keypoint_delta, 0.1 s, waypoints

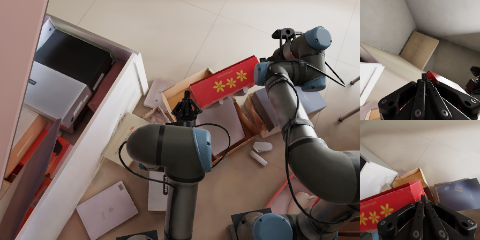R 340 1044 632, -29 92 25, 95 25 17, 0. L 28 1041 508, 4 -14 99, 85 -51 -11, 0. Camera 1579, 0 93 36, 100 0 0

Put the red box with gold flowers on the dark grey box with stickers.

R508503497492498499501500501 L514504500502501500502501500
